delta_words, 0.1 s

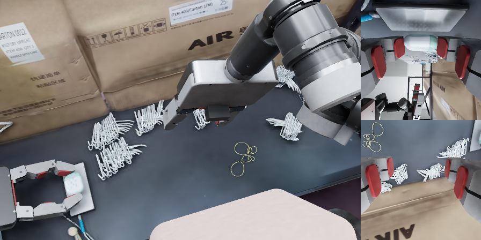R 32 665 289, -21 97 10, -97 -20 -12, 106. L -283 845 182, 81 50 29, -33 -1 94, 55. Camera 897, 0 92 40, 100 0 0

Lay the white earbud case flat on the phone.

R right 0 L down 3 near 1 tipaway 0 close 1
